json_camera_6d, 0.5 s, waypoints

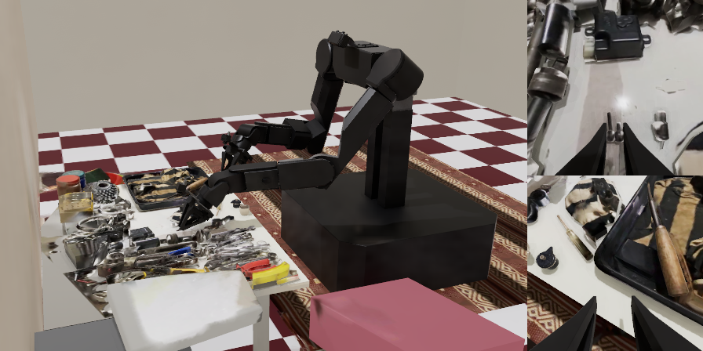R -130 -11 2140, -45 85 -28, -77 -21 60, 34. L -247 153 1850, -66 75 0, -38 -33 87, 16. Camera 803, 0 -94 -34
{"right": {"position": [-0.130, -0.011, 2.140], "rotation": [-0.450, -0.482, -0.752, -0.771, -0.215, 0.599], "gripper": 0.034}, "left": {"position": [-0.247, 0.153, 1.850], "rotation": [-0.648, -0.575, -0.500, -0.376, -0.328, 0.866], "gripper": 0.016}}

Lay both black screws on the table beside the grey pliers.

{"right": {"position": [-0.130, -0.011, 2.140], "rotation": [-0.450, -0.482, -0.752, -0.771, -0.215, 0.599], "gripper": 0.034}, "left": {"position": [-0.233, 0.115, 1.828], "rotation": [-0.682, -0.634, -0.364, -0.172, -0.345, 0.923], "gripper": 0.010}}
